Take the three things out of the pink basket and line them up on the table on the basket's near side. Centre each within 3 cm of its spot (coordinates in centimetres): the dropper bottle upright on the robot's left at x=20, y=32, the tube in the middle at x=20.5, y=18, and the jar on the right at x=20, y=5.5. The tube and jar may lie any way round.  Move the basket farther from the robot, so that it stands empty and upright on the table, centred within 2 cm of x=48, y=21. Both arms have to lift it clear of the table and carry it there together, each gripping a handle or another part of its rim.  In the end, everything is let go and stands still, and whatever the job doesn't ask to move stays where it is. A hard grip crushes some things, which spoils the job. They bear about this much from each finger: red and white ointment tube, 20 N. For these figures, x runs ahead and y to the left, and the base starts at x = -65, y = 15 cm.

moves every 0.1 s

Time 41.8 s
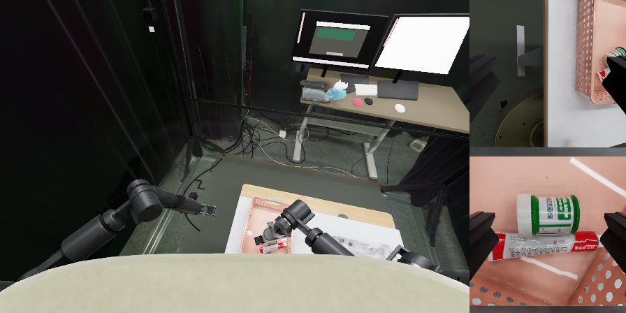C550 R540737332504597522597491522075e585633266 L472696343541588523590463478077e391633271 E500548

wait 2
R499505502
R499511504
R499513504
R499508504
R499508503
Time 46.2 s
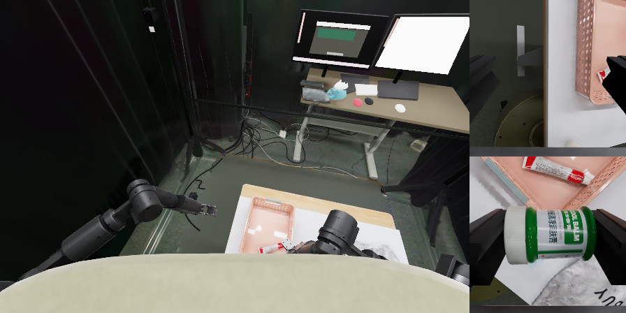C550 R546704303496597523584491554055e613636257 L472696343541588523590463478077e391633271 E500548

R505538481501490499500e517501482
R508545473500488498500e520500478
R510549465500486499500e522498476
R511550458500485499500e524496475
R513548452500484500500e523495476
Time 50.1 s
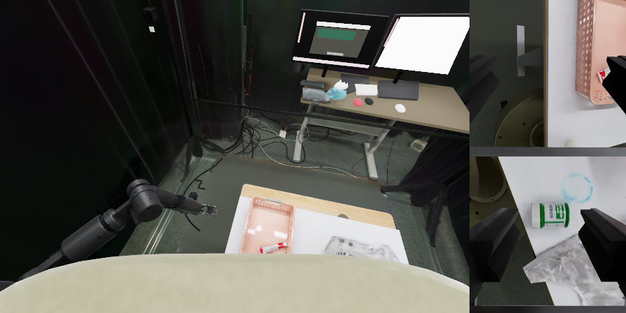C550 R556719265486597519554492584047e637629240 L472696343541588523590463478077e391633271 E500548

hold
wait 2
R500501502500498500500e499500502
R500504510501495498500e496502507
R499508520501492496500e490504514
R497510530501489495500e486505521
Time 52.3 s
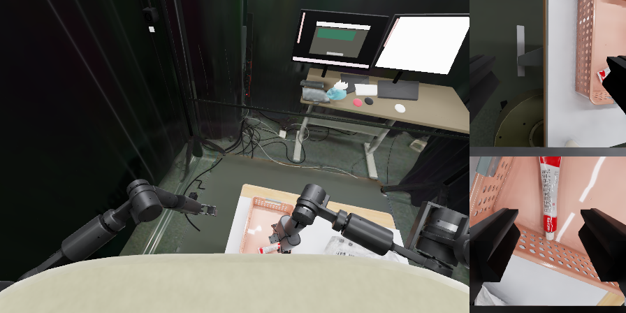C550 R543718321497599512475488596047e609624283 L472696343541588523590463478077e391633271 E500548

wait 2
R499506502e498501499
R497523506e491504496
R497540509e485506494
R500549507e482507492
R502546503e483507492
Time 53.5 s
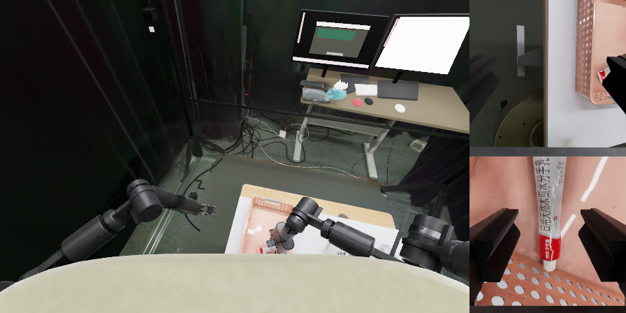C550 R543740325497599512475488596047e601627280 L472696343541588523590463478077e391633271 E500548

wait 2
R500506500
R500512501
R499514501500500500486
R499514501500500500486
R499509501500500500489
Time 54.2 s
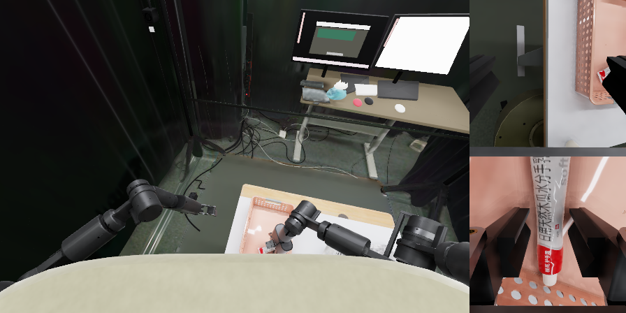C550 R543746325497599512475488596030e597627279 L472696343541588523590463478077e391633271 E500548

R499504501
R500502500500500500494
R500501500500500500493
R500500500500500500494
hold
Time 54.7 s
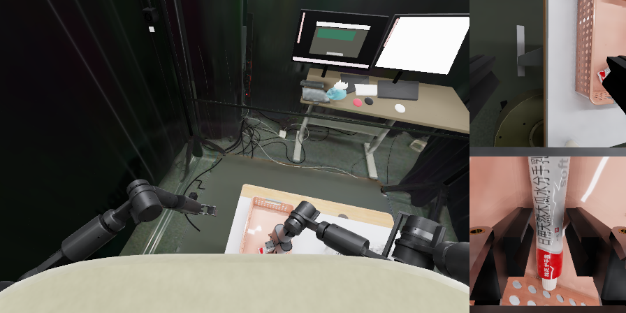C550 R543747325497599512475488596026e597627279 L472696343541588523590463478077e391633271 E500548

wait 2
R500496500
R500493500
R500486500
R499480500
R501471501
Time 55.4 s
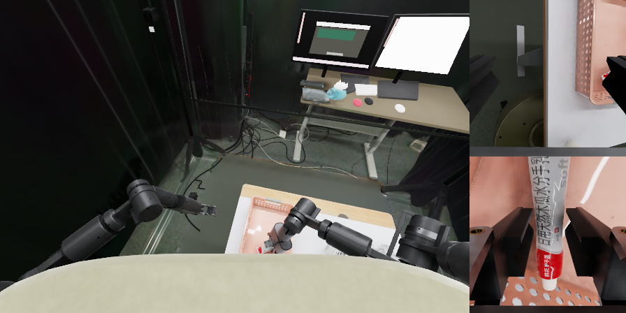C550 R541739325496599512475488596026e600627280 L472696343541588523590463478077e391633271 E500548

R501464501
R501458500
R501455500
R498462485
R494471470
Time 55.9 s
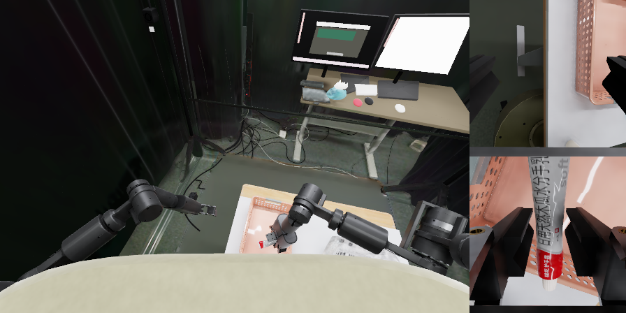C550 R540719324496599513475487596026e607624283 L472696343541588523590463478077e391633271 E500548

R492475464
R492475464
R492475464
R492475464
R491475464
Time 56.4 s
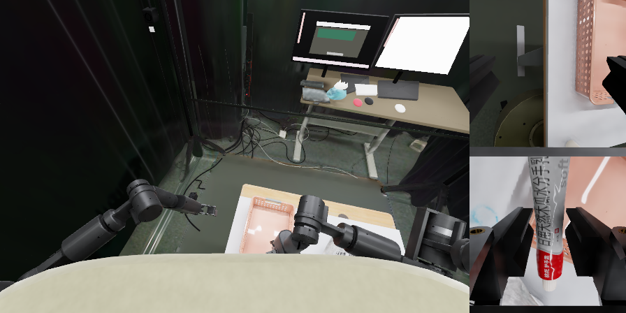C550 R537705302497599512476487596026e608626280 L472696343541588523590463478077e391633271 E500548

R491475465
R495486479
R498496494
hold
hold
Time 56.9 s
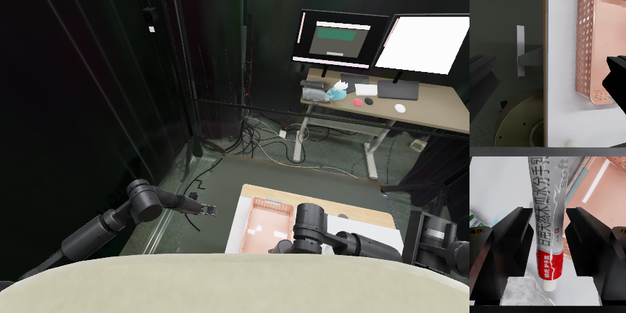C550 R534700295496599512475487596026e606628278 L472696343541588523590463478077e391633271 E500548

hold
R498510498500501500500e499503495
R492534492500503501500e496510484
R488561483499503501500e492516471
R489578471e488519462
R493579461500499499500e487518459
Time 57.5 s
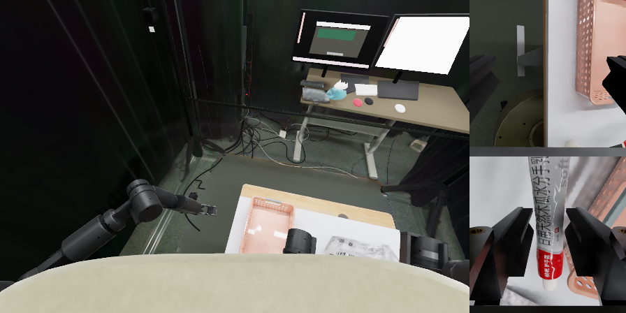C550 R531723289497599512479488597026e604633268 L472696343541588523590463478077e391633271 E500548

R498567459501497499500e489514463
R499542470500497500500e494508475
R500516487e497503490
R500503496
hold
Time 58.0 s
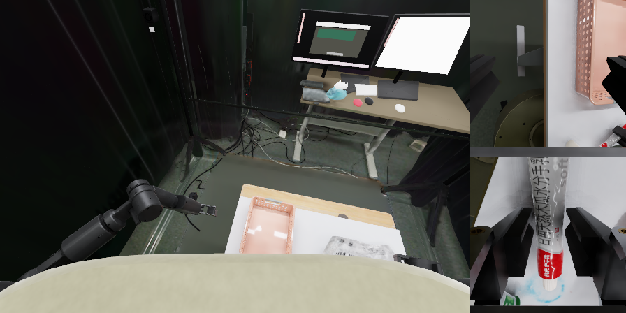C550 R531742276497599511475488596026e601637257 L472696343541588523590463478077e391633271 E500548

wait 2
R499505500
R500511500
R500509500
R500507500
R499507500
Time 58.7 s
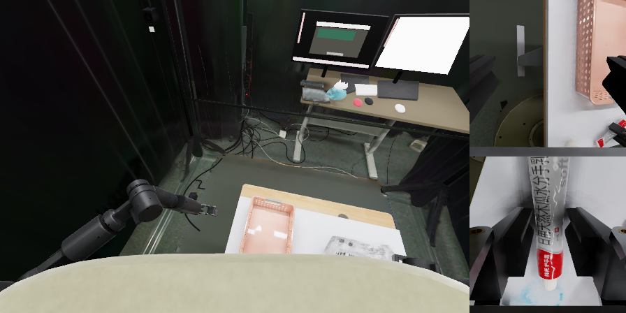C550 R531746277497599512475488596026e600637257 L472696343541588523590463478077e391633271 E500548

R500506499
R500503500
R500501500500500500520
R499500500500500500520
R499500500500500500516
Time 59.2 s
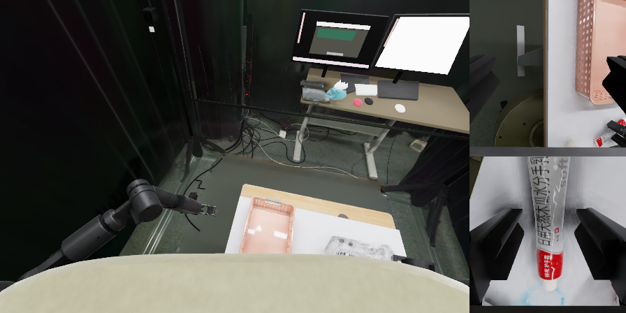C550 R531748277497599512475488596041e599637257 L472696343541588523590463478077e391633271 E500548

R500500500
hold
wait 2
R500493499
R500486499
R501485499
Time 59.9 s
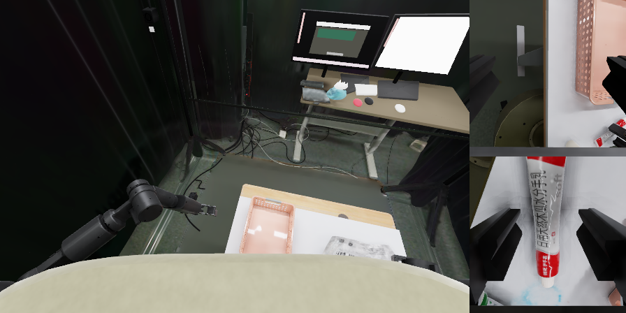C550 R529743276496599512475487596044e600637257 L472696343541588523590463478077e391633271 E500548

R500485499
R501469498500500500533
R501452498500500500533
R502446497500500500525
R502446497500500500508
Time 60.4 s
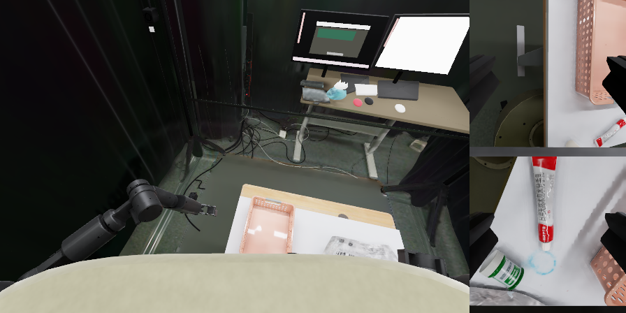C550 R530722275496599512475488596076e603636260 L472696343541588523590463478077e391633271 E500548

R501470499
R500493500
hold
hold
hold
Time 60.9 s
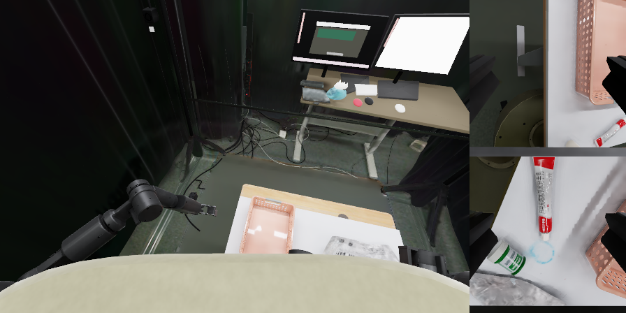C550 R530718275496599511475488596077e603635262 L472696343541588523590463478077e391633271 E500548

hold
hold
hold
hold
hold
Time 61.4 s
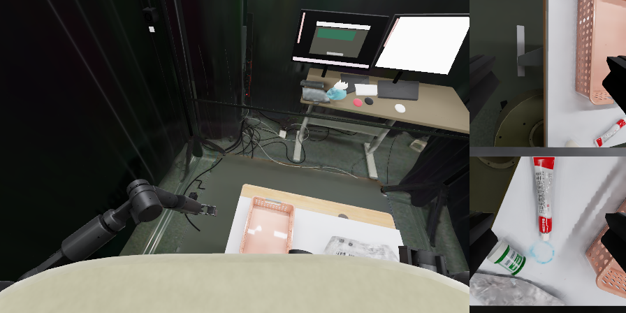C550 R530718275496599512475488596077e603635262 L472696343541588523590463478077e391633271 E500548

hold
hold
hold
hold
hold
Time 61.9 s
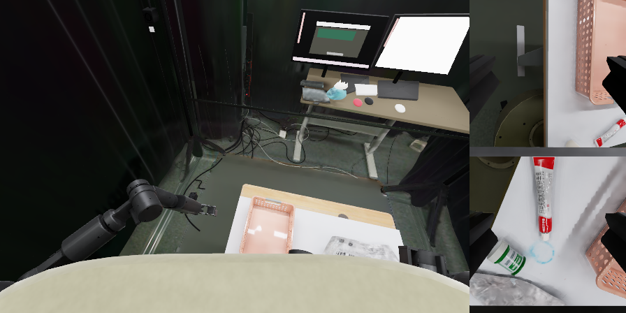C550 R530718275496599512475488596077e603635262 L472696343541588523590463478077e391633271 E500548

done
